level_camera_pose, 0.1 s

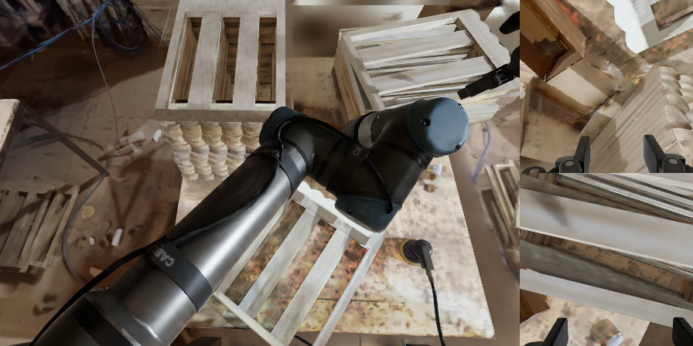R 493 537 458, -15 94 29, 89 0 45, 88. L 158 577 341, -21 88 43, -89 1 -45, 49. Camera 832, -2 91 41, 100 2 0
R623634364485594529589500545088 L540644335479588543411501455049

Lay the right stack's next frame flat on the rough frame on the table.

R634632378487594531593500538087 L547639352483588544407501462048
